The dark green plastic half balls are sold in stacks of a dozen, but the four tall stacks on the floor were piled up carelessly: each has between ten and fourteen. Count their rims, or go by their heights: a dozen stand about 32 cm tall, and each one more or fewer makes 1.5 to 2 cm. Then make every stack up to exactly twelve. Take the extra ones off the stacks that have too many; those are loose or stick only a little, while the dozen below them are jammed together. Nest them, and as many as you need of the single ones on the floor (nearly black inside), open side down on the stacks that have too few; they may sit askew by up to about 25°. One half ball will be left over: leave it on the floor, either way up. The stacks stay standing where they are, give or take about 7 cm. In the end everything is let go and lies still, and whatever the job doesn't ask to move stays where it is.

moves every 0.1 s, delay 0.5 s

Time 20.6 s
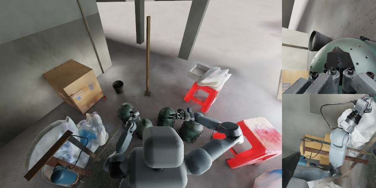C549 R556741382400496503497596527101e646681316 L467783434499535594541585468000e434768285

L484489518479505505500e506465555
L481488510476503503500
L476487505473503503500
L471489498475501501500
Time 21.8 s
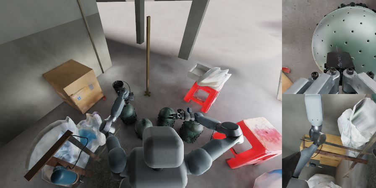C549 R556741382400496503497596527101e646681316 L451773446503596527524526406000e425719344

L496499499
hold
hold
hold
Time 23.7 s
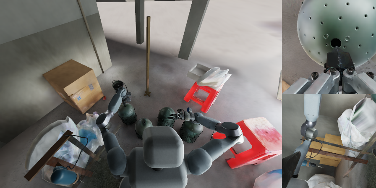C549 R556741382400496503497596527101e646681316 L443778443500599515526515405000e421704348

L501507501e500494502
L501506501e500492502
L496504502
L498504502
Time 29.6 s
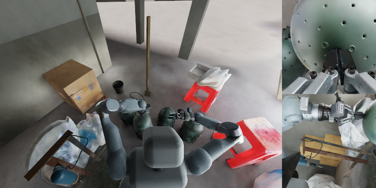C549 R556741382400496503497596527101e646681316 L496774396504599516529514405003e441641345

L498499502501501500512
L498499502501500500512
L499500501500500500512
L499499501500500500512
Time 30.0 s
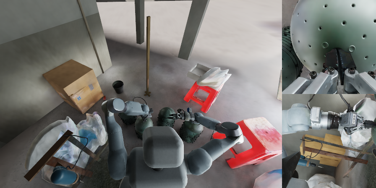C549 R556741382400496503497596527101e646681316 L499782392502599516529514405003e447644348

L499500501500500500512
L499500501500500500512
L500500500500500500512
L500500500500500500512
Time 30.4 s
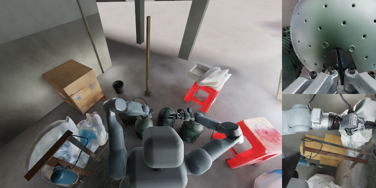C549 R556741382400496503497596527101e646681316 L500783391503599516529514405003e450643348

L500502498500500500512
L500504495500500500512
L500504495500500500512
L500505496500500500512e511496499
L500507497500500500512e512497500
L498505499500500501512
L499505499500500501512
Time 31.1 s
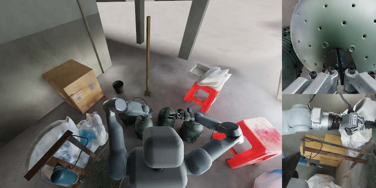C549 R556741382400496503497596527101e646681316 L499783391502599516529515405003e451642348

L500507500500500500512
L500506499500500500512
L500506500500500500512
L501507500500500500511
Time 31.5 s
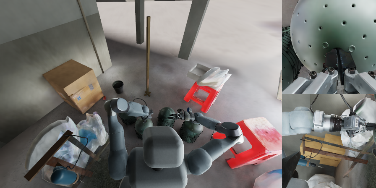C549 R556741382400496503497596527101e646681316 L499785390503599516529515406003e453642348

L501505499500500500496
L501502499
hold
hold
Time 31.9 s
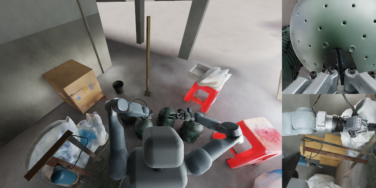C549 R556741382400496503497596527101e646681316 L499787390502599516529515406003e453643349

hold
L500500500
hold
hold
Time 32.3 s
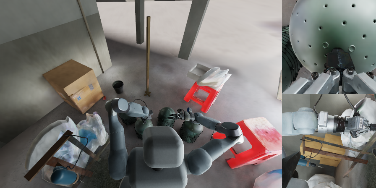C549 R556741382400496503497596527101e646681316 L499788390502599516530515406000e453644349

hold
L500493499
L500486498
L500474497
L500466495
L501461496
L501462495
L501468496500500500540
L500473497500500500540e506477481
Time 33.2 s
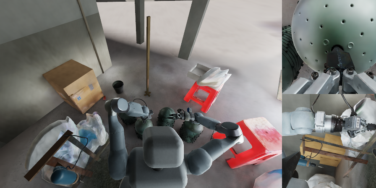C549 R556741382400496503497596527101e646681316 L499784389502599516529515406000e453641347

L500482498501500500540e510481485
L498488500501500500540
L498496499500500500540
L499498500500500500540
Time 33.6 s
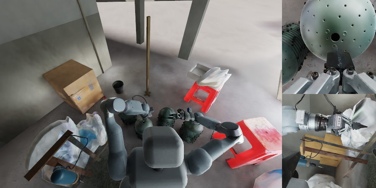C549 R556741382400496503497596527101e646681316 L499770388502599516529515406005e451632341

L499500500500500500531
L500500500500500500518
L500500500500500500507
hold
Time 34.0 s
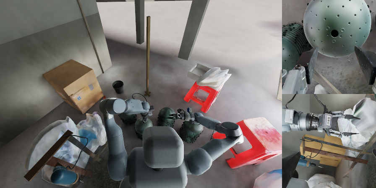C549 R556741382400496503497596527101e646681316 L499764387502599516529515406054e453626336

hold
hold
hold
hold
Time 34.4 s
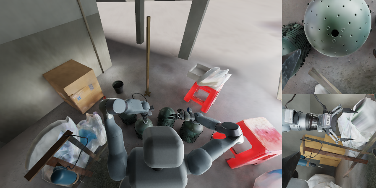C549 R556741382400496503497596527101e646681316 L499763387502599516529515406100e452626336

hold
hold
hold
hold
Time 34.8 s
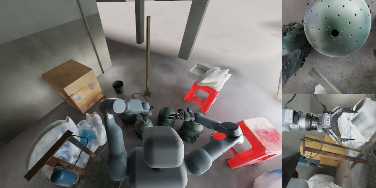C549 R556741382400496503497596527101e646681316 L499763387502599516529515406101e452626336

hold
hold
hold
hold
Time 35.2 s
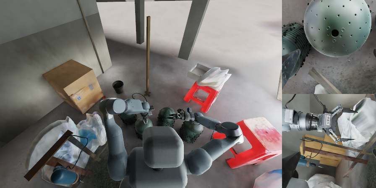C549 R556741382400496503497596527101e646681316 L499763387502599516529515406101e452626336

done
